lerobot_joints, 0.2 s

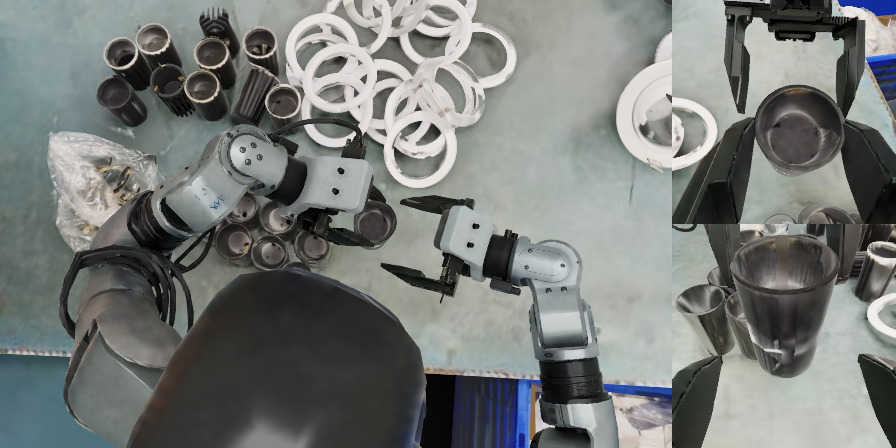R joints -35 -39 23 -3 22 9 71, 233 -20 116, -8 92 -38, 100 7 -2, 75. L joints -39 40 -13 -40 -15 68 -66, 226 17 155, 9 -81 -58, -99 -11 1, 46. Camera 95 4 734, 19 8 -98, 39 -92 0
{"right_j1.pos": -34.7, "right_j2.pos": -38.8, "right_j3.pos": 23.0, "right_j4.pos": -2.6, "right_j5.pos": 22.3, "right_j6.pos": 9.3, "right_j7.pos": 70.7, "right_grip.pos": 91, "left_j1.pos": -38.7, "left_j2.pos": 40.1, "left_j3.pos": -12.6, "left_j4.pos": -39.5, "left_j5.pos": -15.2, "left_j6.pos": 67.5, "left_j7.pos": -65.5, "left_grip.pos": 56}

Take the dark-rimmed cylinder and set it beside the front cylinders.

{"right_j1.pos": -34.7, "right_j2.pos": -38.6, "right_j3.pos": 23.1, "right_j4.pos": -3.0, "right_j5.pos": 22.5, "right_j6.pos": 9.5, "right_j7.pos": 70.6, "right_grip.pos": 90, "left_j1.pos": -38.7, "left_j2.pos": 39.9, "left_j3.pos": -12.2, "left_j4.pos": -39.6, "left_j5.pos": -15.1, "left_j6.pos": 67.5, "left_j7.pos": -65.5, "left_grip.pos": 37}
